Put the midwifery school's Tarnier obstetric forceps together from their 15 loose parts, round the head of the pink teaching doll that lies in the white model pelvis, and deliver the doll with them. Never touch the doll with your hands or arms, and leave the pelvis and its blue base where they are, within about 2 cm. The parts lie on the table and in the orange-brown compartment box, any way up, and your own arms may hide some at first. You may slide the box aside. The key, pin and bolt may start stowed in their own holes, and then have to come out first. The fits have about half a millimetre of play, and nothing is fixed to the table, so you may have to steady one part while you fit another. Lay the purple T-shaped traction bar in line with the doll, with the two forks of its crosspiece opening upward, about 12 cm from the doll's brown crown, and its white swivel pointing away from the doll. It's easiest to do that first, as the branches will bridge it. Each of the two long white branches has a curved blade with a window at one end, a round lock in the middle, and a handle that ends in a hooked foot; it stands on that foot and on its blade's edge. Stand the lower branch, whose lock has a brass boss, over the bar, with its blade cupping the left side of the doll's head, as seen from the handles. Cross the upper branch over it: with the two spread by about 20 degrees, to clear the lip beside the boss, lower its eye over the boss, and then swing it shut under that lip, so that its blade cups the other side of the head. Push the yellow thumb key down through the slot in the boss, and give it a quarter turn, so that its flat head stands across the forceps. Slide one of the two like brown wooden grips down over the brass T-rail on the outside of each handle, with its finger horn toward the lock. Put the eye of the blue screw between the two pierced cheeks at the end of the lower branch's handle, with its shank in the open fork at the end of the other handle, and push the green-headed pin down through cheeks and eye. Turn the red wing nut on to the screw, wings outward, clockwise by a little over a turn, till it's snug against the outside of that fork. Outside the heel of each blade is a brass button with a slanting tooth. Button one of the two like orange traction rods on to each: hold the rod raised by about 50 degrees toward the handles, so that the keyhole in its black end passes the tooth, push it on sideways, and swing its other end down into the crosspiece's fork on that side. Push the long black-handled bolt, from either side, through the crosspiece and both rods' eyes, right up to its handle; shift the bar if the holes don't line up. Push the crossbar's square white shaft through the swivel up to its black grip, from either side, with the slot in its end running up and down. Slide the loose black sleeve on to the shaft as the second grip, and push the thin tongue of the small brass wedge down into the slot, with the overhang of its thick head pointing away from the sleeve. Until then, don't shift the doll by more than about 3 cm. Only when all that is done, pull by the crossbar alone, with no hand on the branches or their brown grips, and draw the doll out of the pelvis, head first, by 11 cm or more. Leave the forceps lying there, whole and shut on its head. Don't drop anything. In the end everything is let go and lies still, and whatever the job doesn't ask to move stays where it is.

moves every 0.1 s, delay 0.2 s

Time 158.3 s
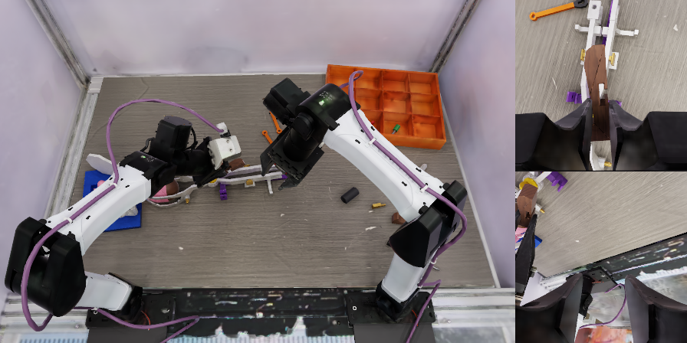C561 R508685351482597513572523434043 L480706365571561536532518407016

R501507530485525502500
R494507530486521504500
R490506528487517506500
R484508524488513507500
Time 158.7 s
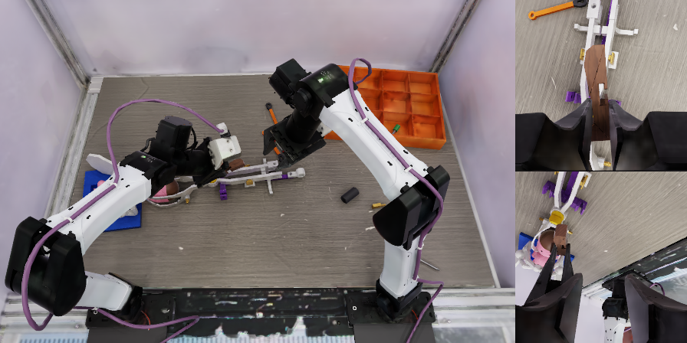C561 R507686364481598510554519418043 L480706365571561535531517407016

R480510520489511508500
R479512516490509508500
R482510512491507507500
R485511503493505505500
